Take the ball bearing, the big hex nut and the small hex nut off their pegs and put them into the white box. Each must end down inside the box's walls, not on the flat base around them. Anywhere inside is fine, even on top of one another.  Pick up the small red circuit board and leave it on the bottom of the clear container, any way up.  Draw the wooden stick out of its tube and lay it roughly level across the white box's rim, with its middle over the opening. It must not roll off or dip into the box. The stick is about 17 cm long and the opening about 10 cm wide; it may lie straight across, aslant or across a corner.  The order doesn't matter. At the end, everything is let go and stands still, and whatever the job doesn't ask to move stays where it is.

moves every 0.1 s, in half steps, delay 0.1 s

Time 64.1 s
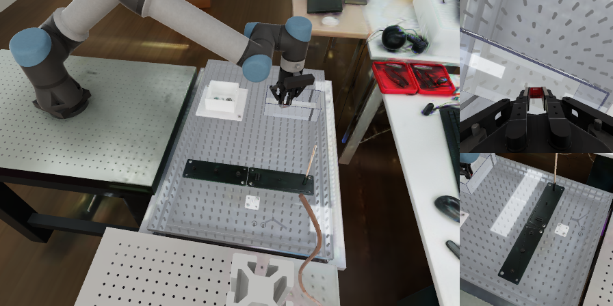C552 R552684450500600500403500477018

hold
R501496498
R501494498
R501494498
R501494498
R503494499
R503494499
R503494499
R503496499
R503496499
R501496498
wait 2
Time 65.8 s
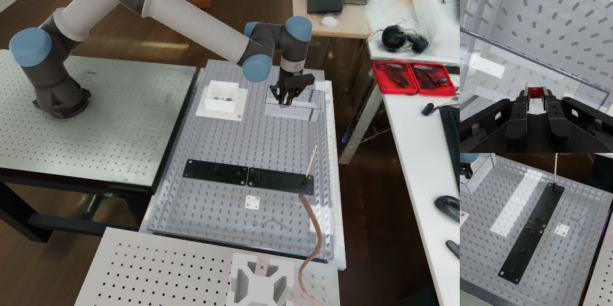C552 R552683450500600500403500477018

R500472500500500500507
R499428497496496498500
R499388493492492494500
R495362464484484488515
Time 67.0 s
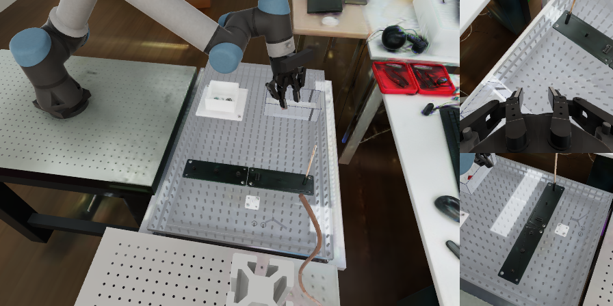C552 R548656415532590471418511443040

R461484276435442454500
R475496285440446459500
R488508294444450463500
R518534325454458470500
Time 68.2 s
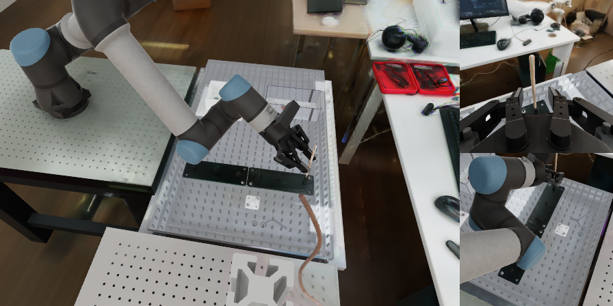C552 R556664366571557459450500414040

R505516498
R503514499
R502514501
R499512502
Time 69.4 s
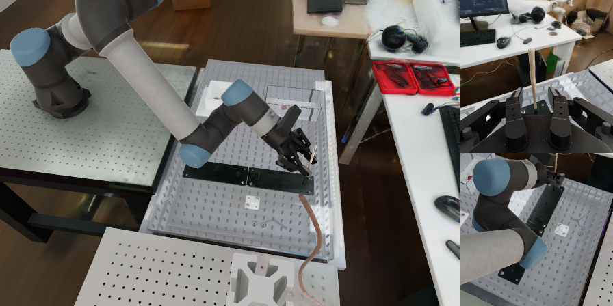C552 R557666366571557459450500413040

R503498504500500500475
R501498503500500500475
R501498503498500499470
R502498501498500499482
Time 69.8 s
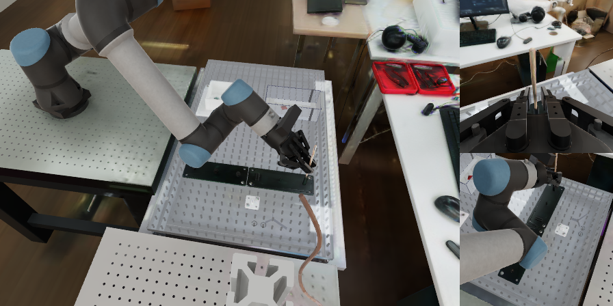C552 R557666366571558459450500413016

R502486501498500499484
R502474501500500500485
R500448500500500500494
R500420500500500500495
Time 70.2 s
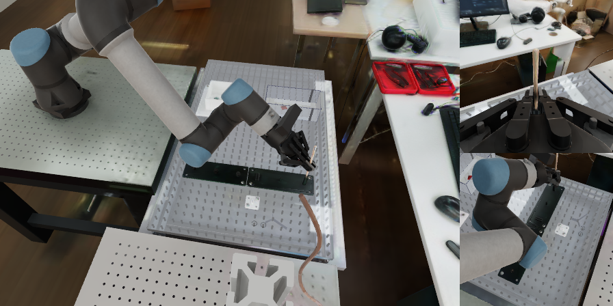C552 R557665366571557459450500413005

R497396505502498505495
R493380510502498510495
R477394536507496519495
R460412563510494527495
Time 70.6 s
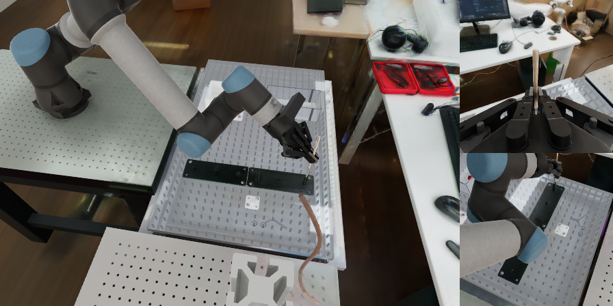C552 R557653367570560460450499413005

R431448605515492543495
R406478639520490556495
R387502666526488572495
R374516684530484582495
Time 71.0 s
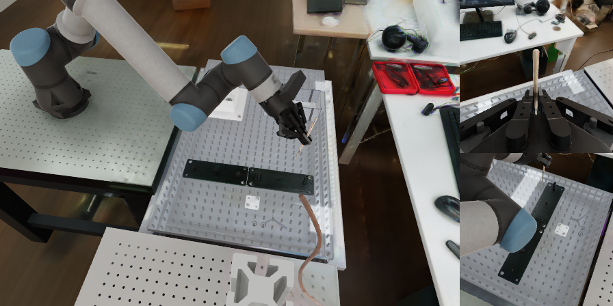C552 R549648380558574467454497411005

R366524693534482593495
R361526698538482599495
R358526701538480604495
R358522701539480606495
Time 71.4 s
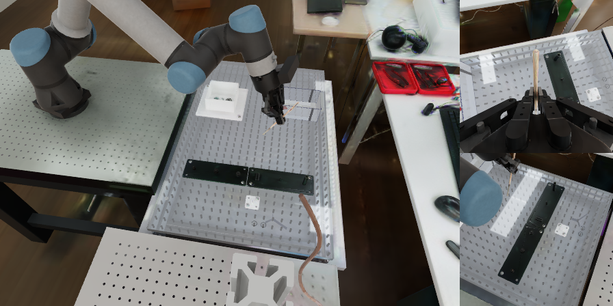C552 R534652403527595483462494408005

R358518701537480605495
R360516700538482604495
R361516698536482598495
R361518698534484593495
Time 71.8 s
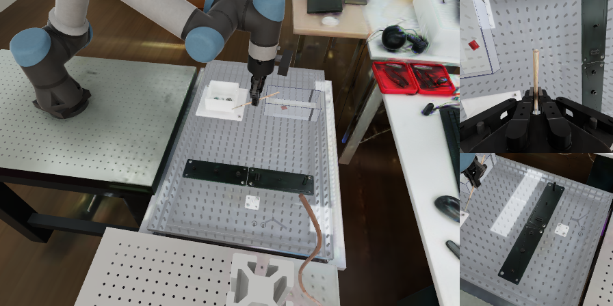C552 R517655427484599499473494404005

R369522691530486582495
R375526682526488572495
R398546651519490553495
R419566621514494537495
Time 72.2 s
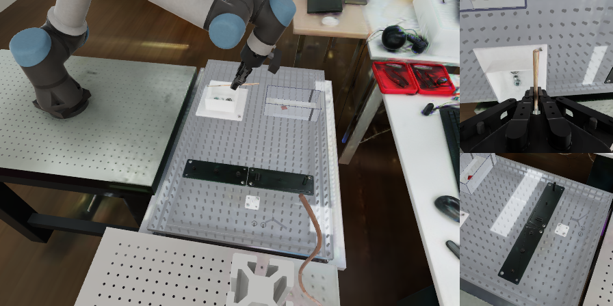C552 R502658449452588508480498402005

R445578580509496524495
R466584550505498513495
R478574527503500508495
R489564515
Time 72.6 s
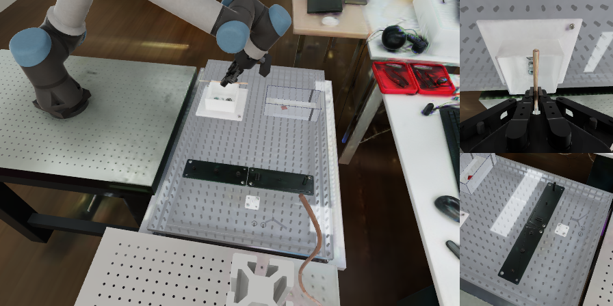C552 R496667459444583510482500402005

R492546507
R496530505
R496518503
R496510503
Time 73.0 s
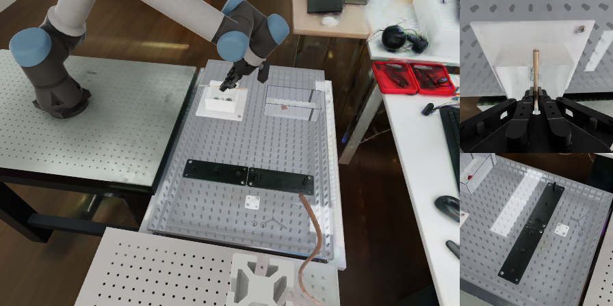C552 R495672459444582510482500402005

R496506503
R496506503
R496504503
R497504501
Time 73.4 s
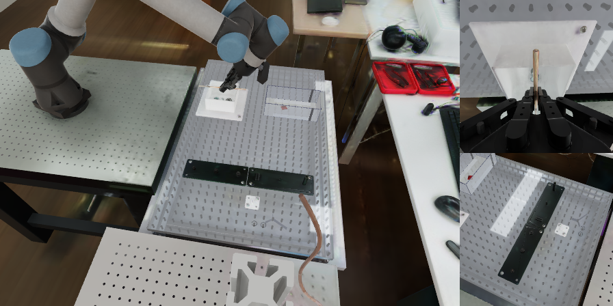C552 R495672460444582511482500402005

hold
hold
hold
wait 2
R501498498500500500515
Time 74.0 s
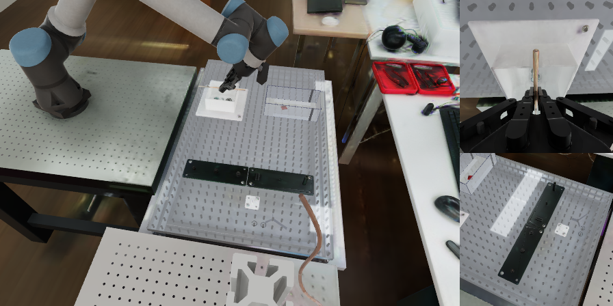C552 R495673460444582511481500402005

R501498498500498500515
R501498498500500500515
R501498498500500500515
R503486499500500500508
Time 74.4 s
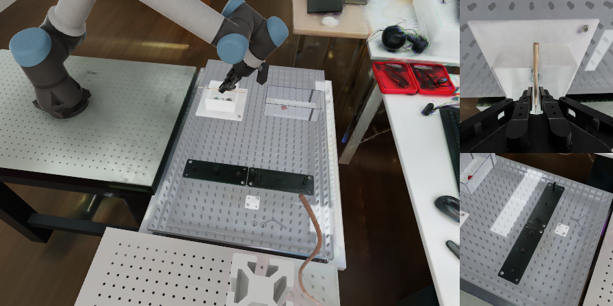C552 R494673460443582511482500402020

R503472499
R505440498500500500540
R510408498500500500540
R517388497499500497540
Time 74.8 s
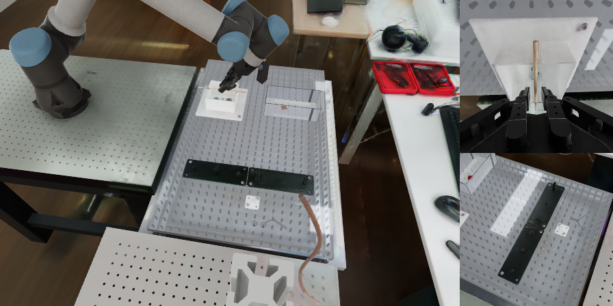C552 R495669460443581511482500402020

R524376496499500497540
R524392496499500497540
R522410495499500497540
R517436497499500497527
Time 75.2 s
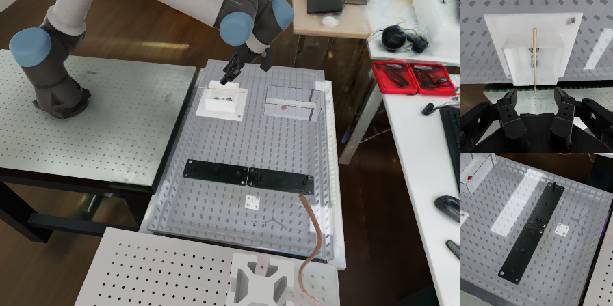C552 R497657459443581511482500402060

R512458499499500497525
R507474499501500498518
R504482500501500498506
R503488499
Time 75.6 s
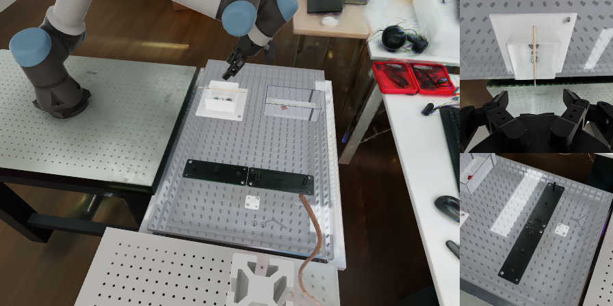C552 R498653459443581511482500402085

R503490499
R503492499
R502494501
R502496501
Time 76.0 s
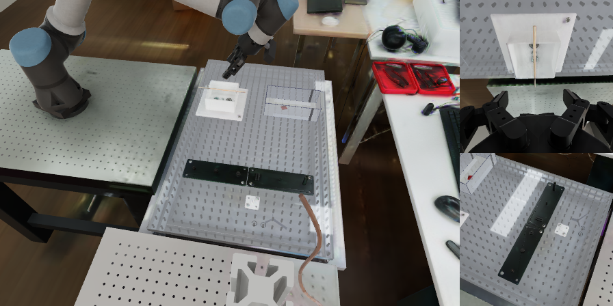C552 R498652459444582511482501402085

hold
hold
hold
hold
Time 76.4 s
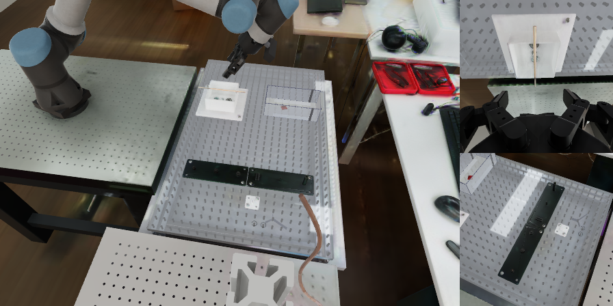C552 R499651459444582511482501402085

hold
hold
hold
hold
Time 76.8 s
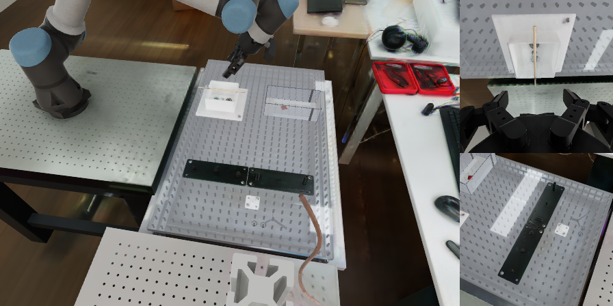C552 R499651459444582511482501402085

hold
hold
hold
hold
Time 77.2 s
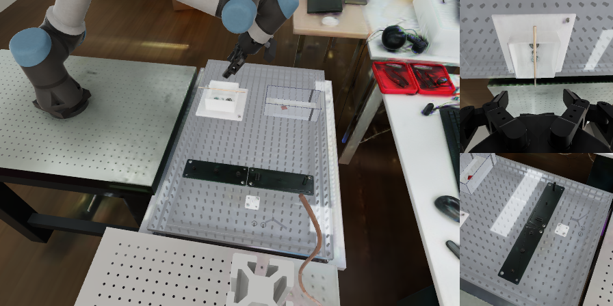C552 R499651459444582511482501402085

hold
hold
hold
hold
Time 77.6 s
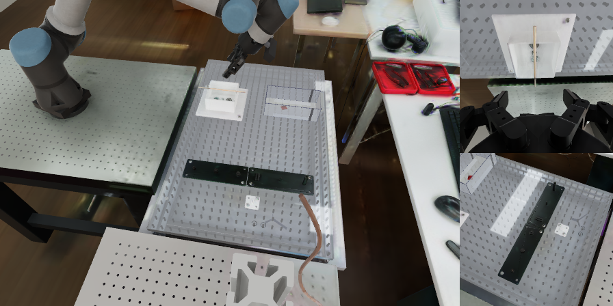C552 R499651459444582511482501402085

done
